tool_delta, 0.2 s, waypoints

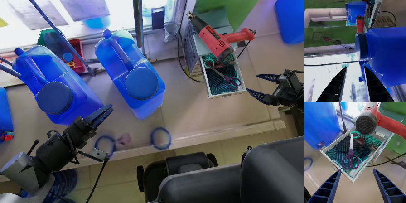R 415 700 239, -62 59 52, 63 -1 77, 69. L -142 574 112, 70 17 70, -12 99 -12, 37. Camera 1022, 0 97 23, 100 0 0

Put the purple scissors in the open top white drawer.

done
